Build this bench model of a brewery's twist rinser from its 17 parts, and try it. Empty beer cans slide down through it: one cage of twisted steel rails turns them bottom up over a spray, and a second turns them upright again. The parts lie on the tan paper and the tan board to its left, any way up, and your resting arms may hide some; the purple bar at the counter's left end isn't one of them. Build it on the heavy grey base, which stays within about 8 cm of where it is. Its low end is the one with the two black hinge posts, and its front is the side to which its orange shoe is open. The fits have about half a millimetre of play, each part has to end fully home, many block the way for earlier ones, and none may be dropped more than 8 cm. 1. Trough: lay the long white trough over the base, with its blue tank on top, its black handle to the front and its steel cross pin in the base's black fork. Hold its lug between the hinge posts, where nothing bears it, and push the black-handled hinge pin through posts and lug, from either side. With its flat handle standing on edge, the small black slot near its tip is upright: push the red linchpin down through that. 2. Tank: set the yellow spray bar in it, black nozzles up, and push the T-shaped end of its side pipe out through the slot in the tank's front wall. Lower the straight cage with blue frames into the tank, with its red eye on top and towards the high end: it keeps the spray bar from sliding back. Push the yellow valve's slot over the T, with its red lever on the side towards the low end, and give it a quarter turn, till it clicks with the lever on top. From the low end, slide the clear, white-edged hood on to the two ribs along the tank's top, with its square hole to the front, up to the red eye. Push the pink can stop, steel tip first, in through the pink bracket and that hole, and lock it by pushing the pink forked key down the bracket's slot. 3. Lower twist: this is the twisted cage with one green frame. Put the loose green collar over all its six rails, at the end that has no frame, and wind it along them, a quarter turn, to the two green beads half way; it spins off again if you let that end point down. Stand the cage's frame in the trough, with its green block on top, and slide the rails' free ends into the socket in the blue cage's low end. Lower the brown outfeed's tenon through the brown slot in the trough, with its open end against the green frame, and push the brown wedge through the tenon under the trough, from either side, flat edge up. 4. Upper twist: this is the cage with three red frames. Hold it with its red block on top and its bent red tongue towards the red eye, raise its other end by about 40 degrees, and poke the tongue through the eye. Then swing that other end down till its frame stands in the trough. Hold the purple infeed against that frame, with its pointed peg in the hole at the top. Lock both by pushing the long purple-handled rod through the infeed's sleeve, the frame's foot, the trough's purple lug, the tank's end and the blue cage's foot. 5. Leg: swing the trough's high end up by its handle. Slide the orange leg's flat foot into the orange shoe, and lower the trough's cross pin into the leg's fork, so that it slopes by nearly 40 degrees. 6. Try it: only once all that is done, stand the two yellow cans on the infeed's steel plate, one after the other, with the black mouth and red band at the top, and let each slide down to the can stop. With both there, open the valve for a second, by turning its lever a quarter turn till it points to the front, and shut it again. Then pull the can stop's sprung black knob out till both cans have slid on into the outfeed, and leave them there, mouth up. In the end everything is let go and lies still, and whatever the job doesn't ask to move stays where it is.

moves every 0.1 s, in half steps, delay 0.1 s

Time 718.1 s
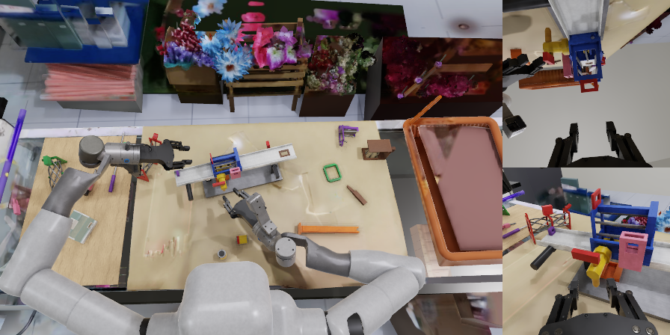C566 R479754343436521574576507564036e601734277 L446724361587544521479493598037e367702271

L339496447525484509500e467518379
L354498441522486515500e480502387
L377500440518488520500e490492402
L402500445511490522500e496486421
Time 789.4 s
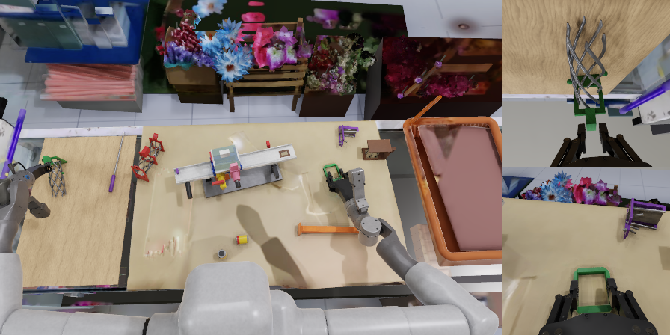C566 R571774369478538590597499525036e617704250 L323755368482574565404500473018e360700249

hold
hold
L498502504500500500524
L497506508498500500524
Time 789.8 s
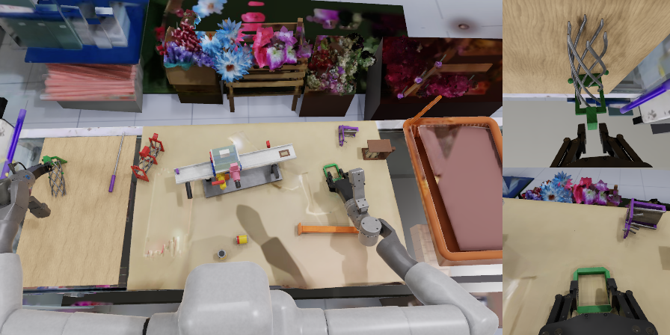C566 R571774369478538590597499525036e617704250 L323755368482574565404500474022e360700249

L497508506498500500515
L497508506
L497510506
L499510506
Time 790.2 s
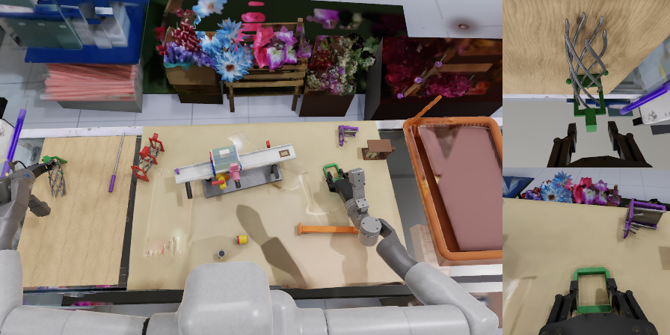C566 R571774369478538590597499525036e617704250 L322756370482574565404500473041e361699251

L499510504
L499508504
L499506506
L499506506
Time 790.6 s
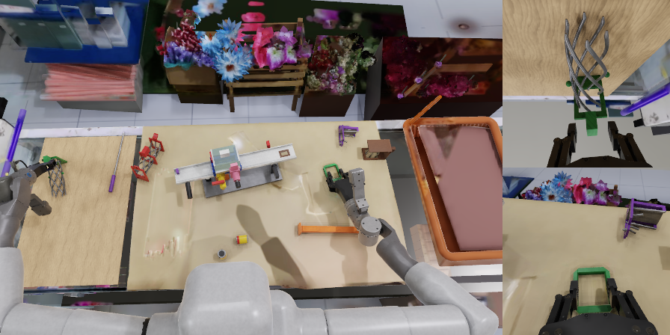C566 R571774369478538590597499525036e617704250 L322757371482574565404500473041e361699252

L499508504
L499508504
L499506504
L499506504
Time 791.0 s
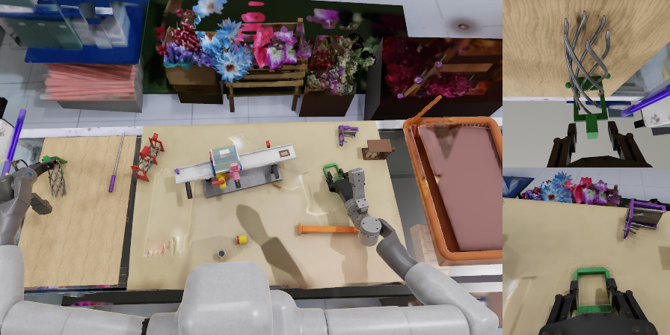C566 R571774369478538590597499525036e617704250 L322758372482574565404500473041e361698254

L499508504
L499508504
L499506504
L499506504
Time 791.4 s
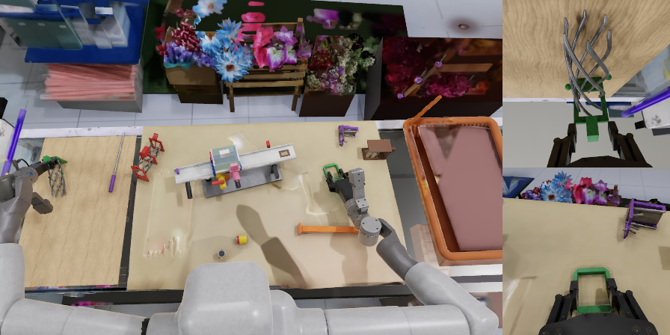C566 R571774369478538590597499525036e617704250 L321759373482574565404500473041e361698255

L500506502
L500504500
hold
hold
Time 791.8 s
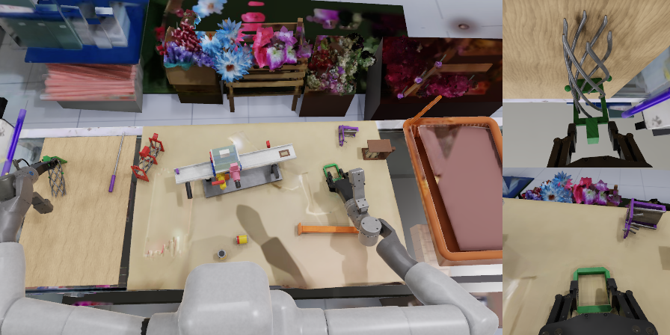C566 R571774369478538590597499525036e617704250 L321759373482574565404500473041e362698255

hold
L500502500500500500460
L500500500500500500460
L500500500500500500473
L500500500500500500487
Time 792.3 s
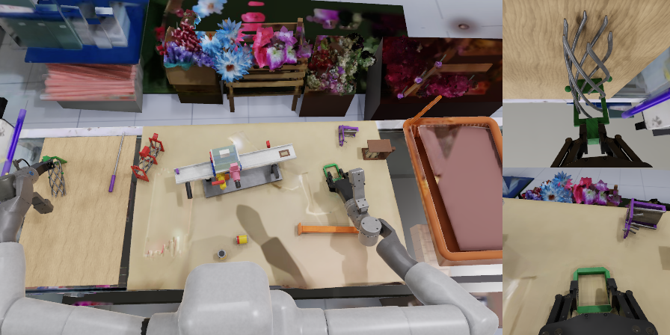C566 R571774369478538590597499525036e617704250 L321760373482574565404500473014e362698255

L500500500500500500487
L500500500500500500487
L500476500
L500450500
L501454506
L501476508
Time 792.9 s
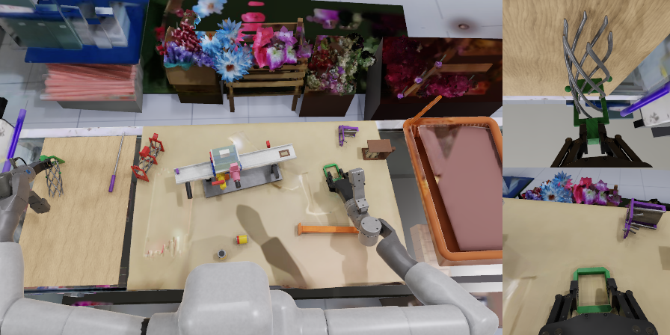C566 R571774369478538590597499525036e617704250 L321755372482575564404499473014e362697255

L500494502
L500494502
L502494502
L500494502
L500494502
L500494502
L500494502
L500494502
L500494502
L500496502
hold
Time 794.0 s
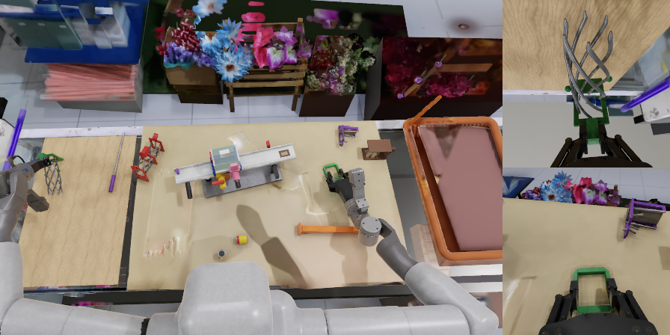C566 R571774369478538590597499525036e617704250 L321754373482574564404500473014e362697255

hold
hold
R500500500500500500536
R500500500500500500536
R500500500500500500524
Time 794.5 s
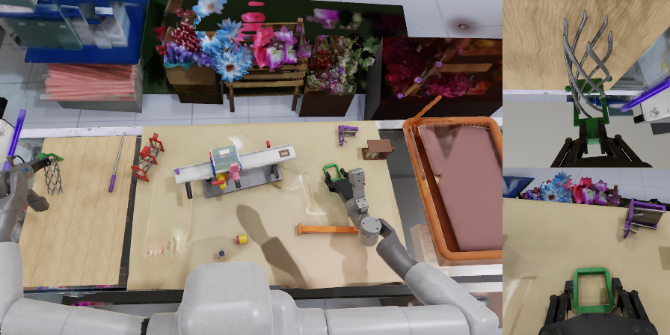C566 R571774369478538590597499525057e617704250 L321754373482574565404500473014e362697255

R500500500500500500507
hold
hold
hold
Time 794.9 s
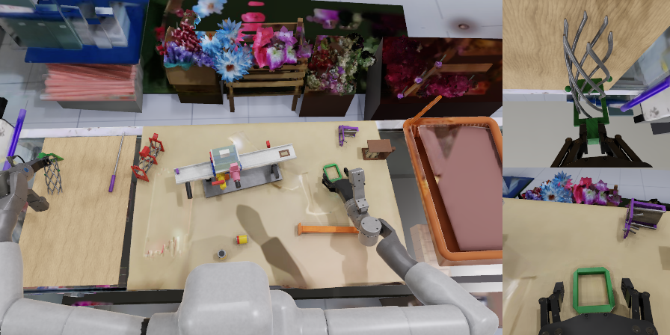C566 R571774370478538590597499525072e617704250 L321754373482574565404500473014e362697255

hold
R500504502
R499506504
R499506506
R499508504
R498508504
R498508504
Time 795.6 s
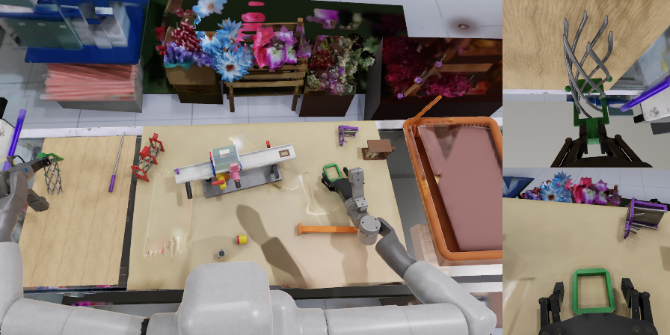C566 R571775371478538590597499525072e617705251 L321754373482574565404500473014e362697255

R500508502
R502508502
R500508502
R500508502
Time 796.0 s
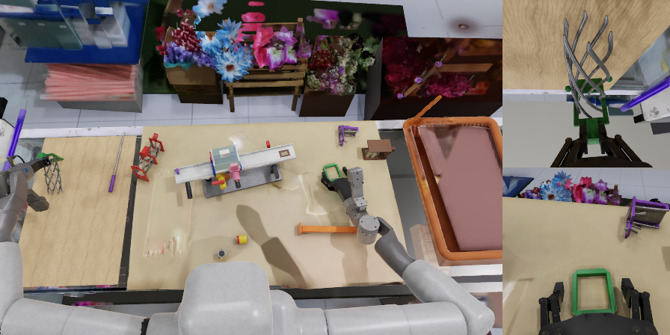C566 R570776371478538590597499525072e617706252 L321754373482574565404500473014e362697255

R500508502
R500508502
R498508504
R499508504
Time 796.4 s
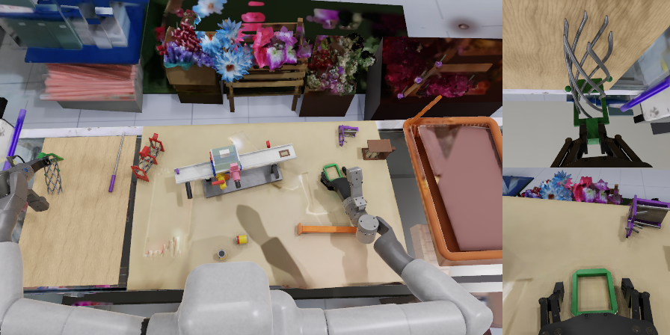C566 R570777372478538590597499525072e616707253 L321754373482574565404500473014e362697255

R500508502
R500508500
R500506500
hold
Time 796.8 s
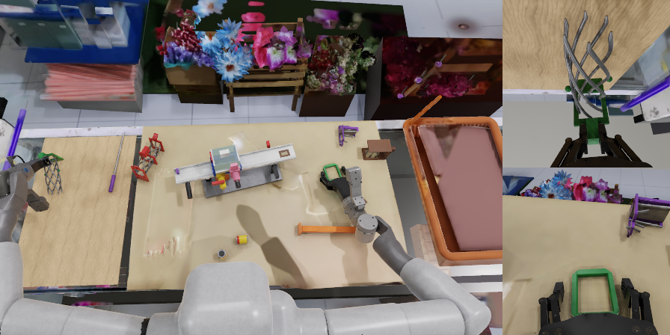C566 R570778373478538590597499525072e616708254 L321754373482574565404500473014e362697255

hold
hold
R500502498498502500460
R500502498498502500460
R498500500500500500460
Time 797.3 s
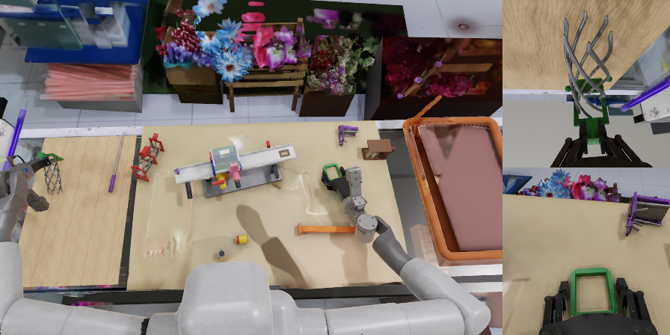C566 R570778373478538590597498524057e616708254 L321754373482574565404500473014e362697255

R500498500500500500460
R500498500500500500460
R500500500500500500460
R500474500
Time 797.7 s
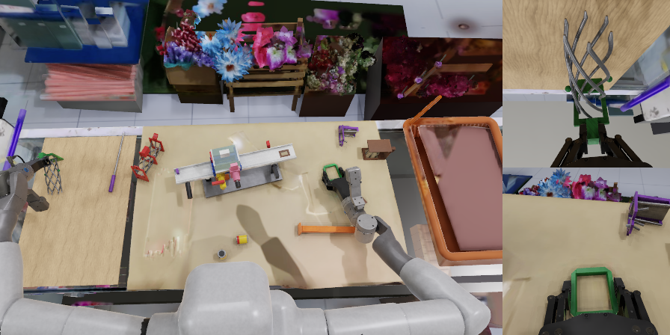C566 R570778372478538590597499524053e616707254 L321754373482574565404500473014e362697255

R500448500
R499456504
R498482504
hold
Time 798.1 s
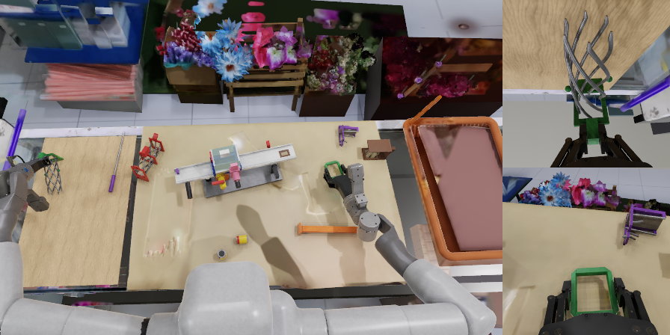C566 R570772372479539590597498524053e617705252 L321754373482574565404500473014e362697255

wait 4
R494490503504496499490e500500500
R476466515512490498490e499502504
R454434528523482495490e499504510
R431404534531472492490e498506514
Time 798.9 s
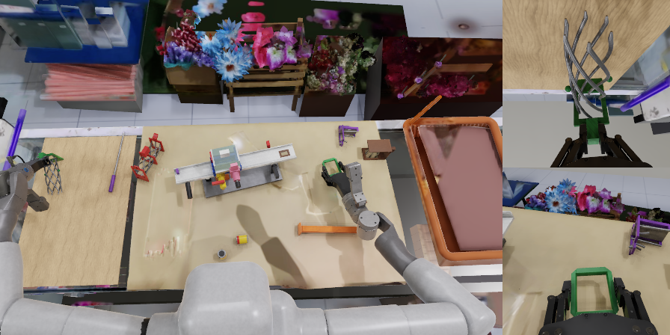C566 R566767374474533591596495529053e617705252 L321754373482574565404500473014e362697255

R411380533540464489490e497506520
R396360525546458484490e497504526
R384350509551454476490e494502530
R376346492556450471490e494498531
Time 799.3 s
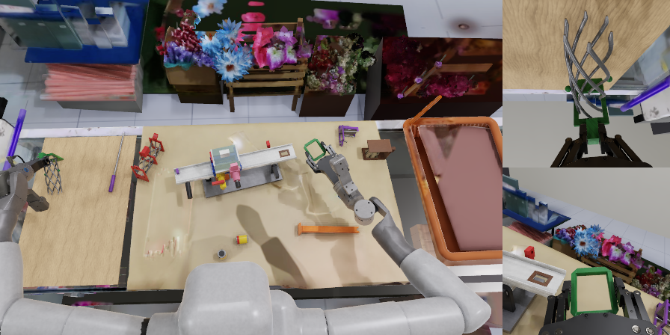C566 R546742379450511586582473551053e616706257 L321754373482574565404500473014e362697255

R375356472559448467490e493492535
R382372459559450461490e491486537
R392394448558454455490e491480535
R406416444557458451490e492474533
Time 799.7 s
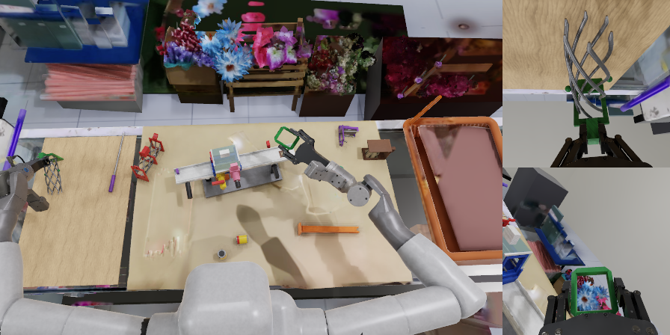C566 R520715372422498562547431556053e614704264 L321754373482574565404500473014e362697255

R424438446553462448490e490470529
R445456457551470448490e491468525
R462470467547476449490e492466519
R477480477540482455490e492468515
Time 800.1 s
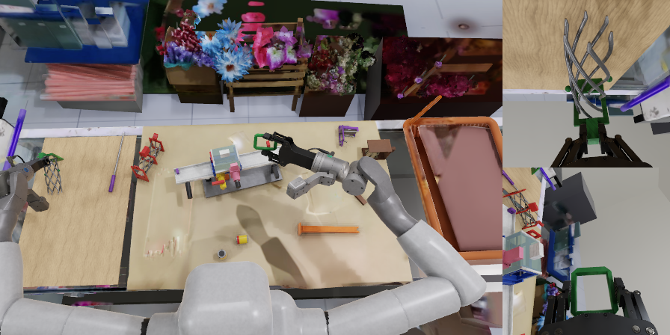C566 R505705361410512541501405531053e613699269 L321754373482574565404500473014e362697255

R490484487533488464490e493474511
R497490494524492473490e495480507
R498494498514496484490e497486506
R500496500505498495490e498494502
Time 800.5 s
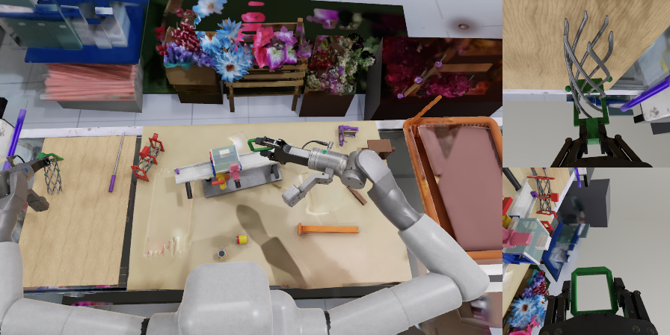C566 R503703358411526537476403509053e611694271 L321754373482574565404500473014e362697255

R500502500
hold
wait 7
L519494512502504496490e501498504
L571476545508510487490e504496517
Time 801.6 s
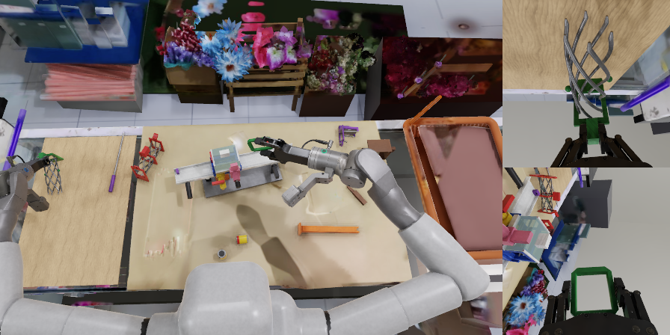C566 R503703358411527537475404508053e611693272 L322753373483574565403500474014e362697256

L641454582515520474490e508496533
L704438605521528462490e512496546
L747430604522534452490e515502554
L767424586519538446490e519508559
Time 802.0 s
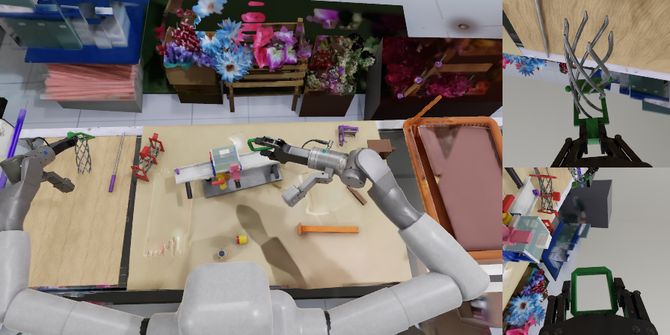C566 R503703358411527537475404508053e611693272 L354742390509566575404525490014e363696262

L765422560515538443490e521514557
L732426533511534449490e520518549
L678438515507528459490e515518538
L608462504503516474490e511514524
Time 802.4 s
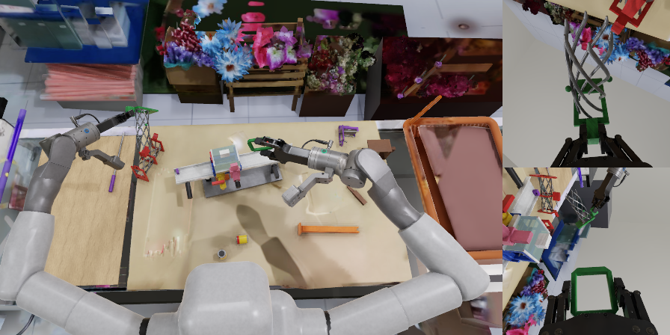C566 R503703358411527537475404508053e611693272 L404725402550546573421560516014e367698272

L542490499501506490490e503508508
L508502499
hold
hold
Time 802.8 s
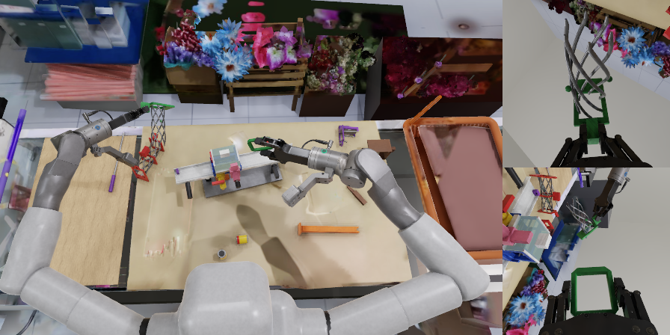C566 R503703358411527537475404508053e611693272 L413722402557541571427565521014e368700275

hold
L528498502499504496490e505504509
L598490508499510480490e516516530
L688482510497518459490e533536557
L750482498489526440490e549562573
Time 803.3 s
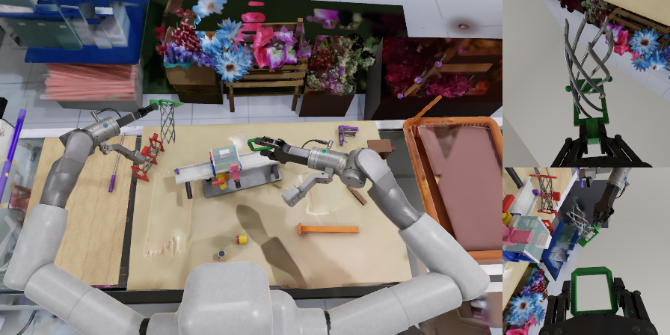C566 R503703358411527537475404508053e611693272 L426720404564534569436573523014e371703279

L769478476479528425490e563588575
L747474461468524417490e573608562
L704470453458520416490e575616544
L649470456456514422490e572610523
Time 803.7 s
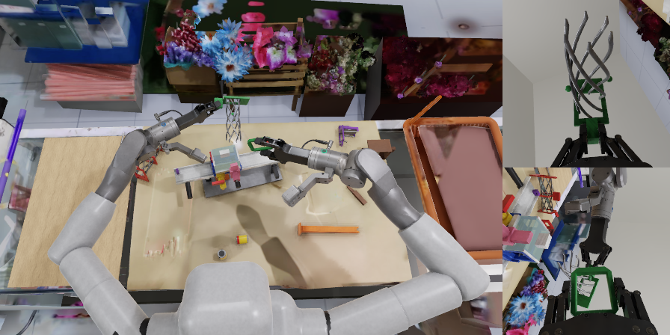C566 R503703358411527537475404508053e611693272 L477713399584502554488598514014e383720292

L593476467462510437490e560592506
L547488480475506461490e538558499
L517496492490502485490e514524498
L504498497
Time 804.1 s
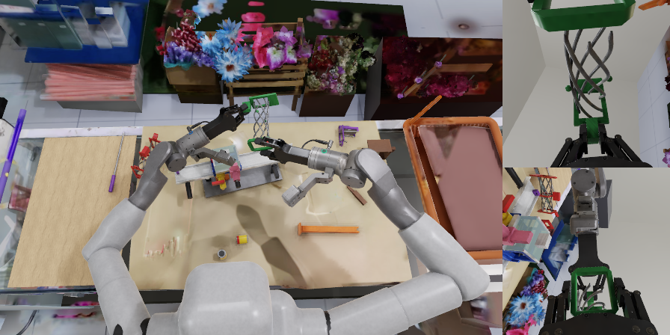C566 R503703358411527537475404508053e611693272 L494709394584482551526596491014e393735294

L502498496
L502500496
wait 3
R502500502
R503502504502500500490
R503504504
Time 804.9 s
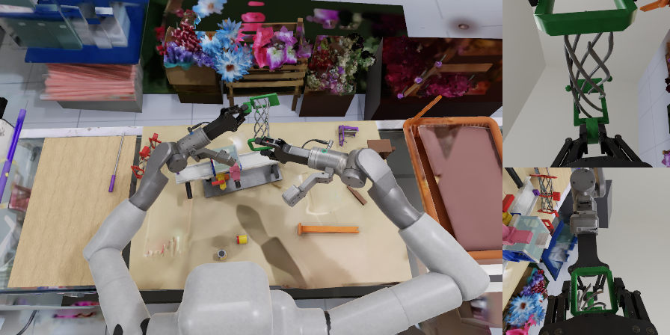C566 R503703358411526537475404508053e611693272 L494709394584481551527596491014e394736294

R501504504
R501500506
R499500506
R499500506
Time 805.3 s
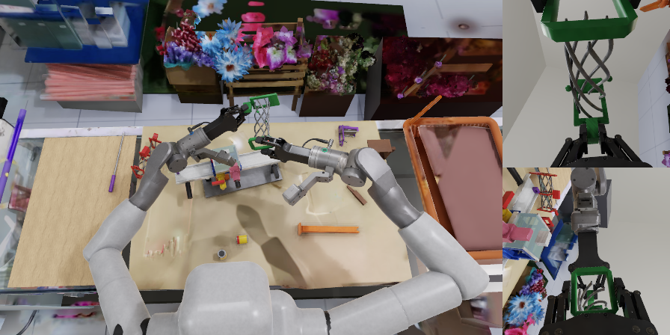C566 R503704360411526537475404507053e611693272 L494709394584481551527596491014e394736294

R501502506
R501502508
R501500508
R499500506
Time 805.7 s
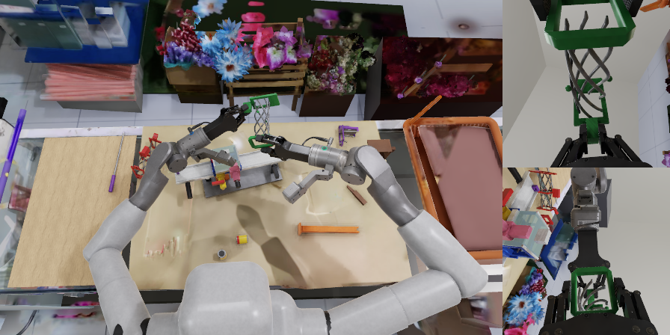C566 R503704361411526537475404507053e611693273 L494709394584481551527596491014e394736294

R499500506
R499500506
R501500506
R501502506
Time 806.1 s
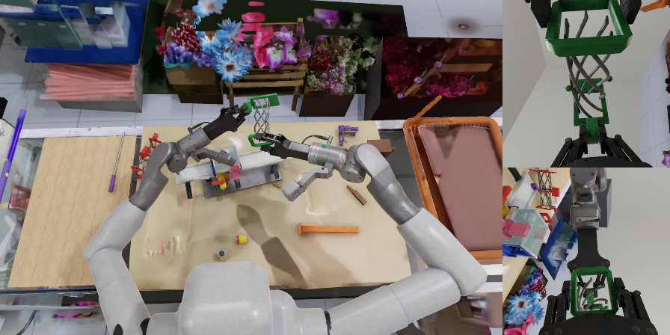C566 R503704362411526537475404507053e610693274 L494709394584481551527596491014e394736294

R501502506
R499500506
R499500506
R499500506
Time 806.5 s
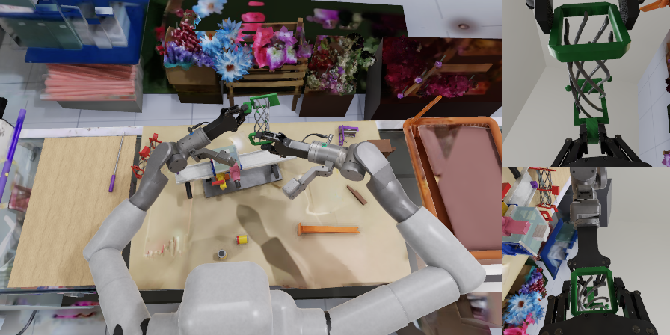C566 R503704363411526537475404507053e610693275 L494709394584481551527596491014e394736294

hold
R499502504
R499502504
hold
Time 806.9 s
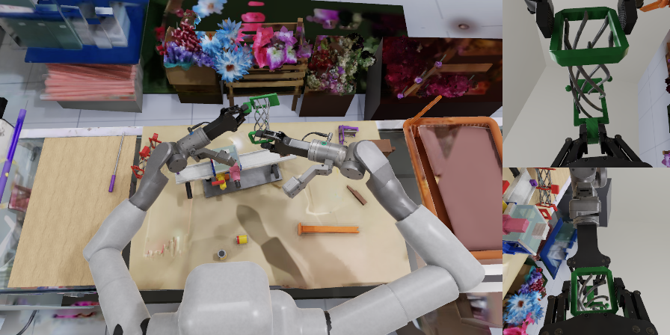C566 R503704364411526537475404507053e609693276 L494709394584481551527596491014e394736294

hold
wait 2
R499502506501502490490 L500496498501502506490
R501502510501502480490 L501494494500502512490
R499496510501500478490 L499486494502502516490
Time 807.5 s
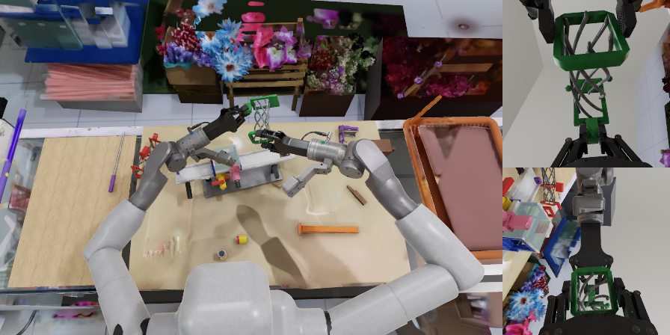C566 R503705365413531538470405508053e609692277 L494709393585484550524597490014e393735294

R501494510503500480490 L501484492502502518490
R501494508502500482490 L501484492502502518490
R501496508500500482490 L501484492502502518490
R499494508500498482490 L501484492502502518490
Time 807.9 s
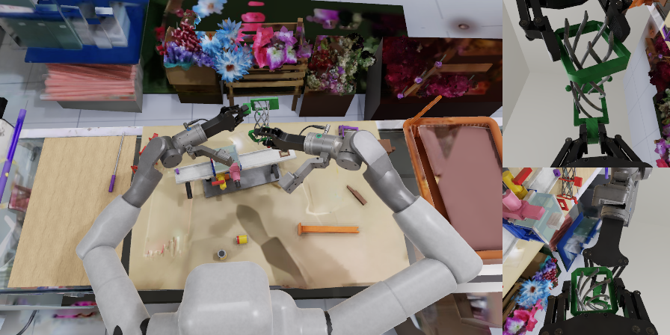C566 R503706367418543538456411507053e606688280 L494708392587496549510599490014e391730295

R499494508500498482490 L501484492504502519490
R501496508500498482490 L503484492504504519490
R501496508502498482490 L503486492502504518490
R501496508502500482490 L503486492502502518490
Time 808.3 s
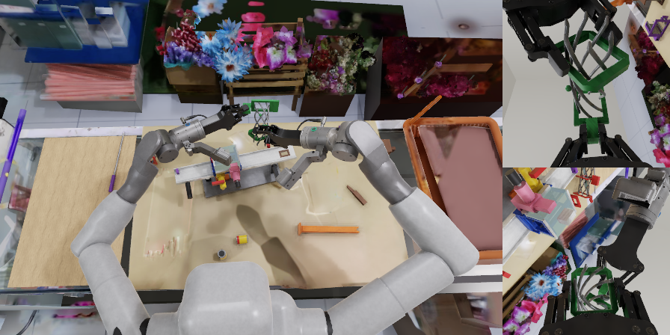C566 R504706368424555536444418507053e603684284 L494706391587508548496599490014e390725296

R501496508501500480490 L503486492502502518490
R501496508500498482490 L503486492502502518490
R501494508500498484490 L503486492502502518490
R501496506499500490490 L505490495503502510490
